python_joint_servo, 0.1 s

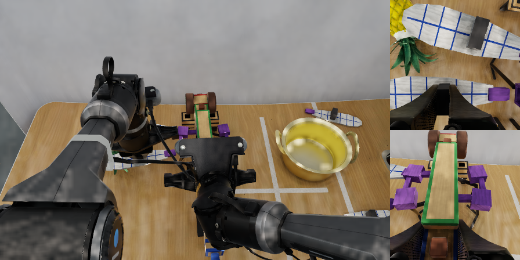R joints 56 82 -34 -74 40 112, 270 20 119, 77 5 -64, 7 -100 -1, 31. L joints -2 80 -58 1 57 -10, 293 161 127, 18 1 -98, 17 -98 2, 12. Camera -51 43 661, 60 0 -80, 0 -100 0
right.servo_j([0.984, 1.426, -0.589, -1.288, 0.705, 1.952])
right.gripper.move(0.031)
left.servo_j([-0.031, 1.403, -1.009, 0.013, 0.995, -0.171])
left.gripper.move(0.012)

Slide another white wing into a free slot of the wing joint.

right.gripper.move(0.019)
left.servo_j([-0.041, 1.394, -1.026, 0.027, 1.011, -0.189])
left.gripper.move(0.000)
